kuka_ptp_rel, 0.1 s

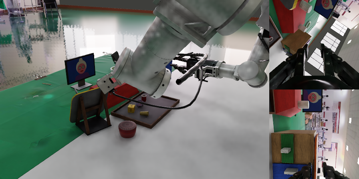R joints 11 13 -157 44 -98 -82 151, 368 -231 147, 97 -21 -8, 8 -1 100, 25. L joints -26 -52 147 -70 -11 -40 119, 431 115 212, 66 -70 -27, 54 20 82, 30. Camera -96 820 501, 50 -76 -40, -84 -55 0

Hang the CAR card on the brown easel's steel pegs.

R: PTP_REL {A1 0.00, A2 0.00, A3 -0.03, A4 -0.06, A5 0.00, A6 0.00, A7 0.07}
R: GRIP(26.0)
L: GRIP(29.7)
